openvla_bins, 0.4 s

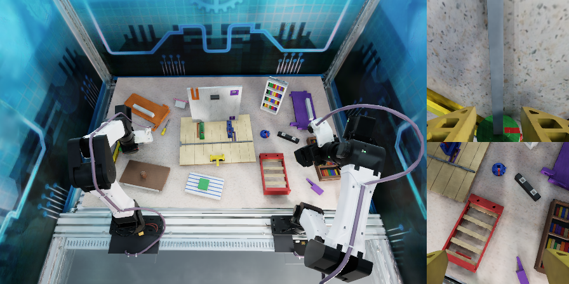R 314 23 767, -22 -7 97, 91 -37 18, 74. L -368 16 1038, -19 30 93, 33 91 -23, 34. Camera 942, -2 -48 -88

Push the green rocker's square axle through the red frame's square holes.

128 128 128 128 128 128 205 128 129 130 128 128 128 94
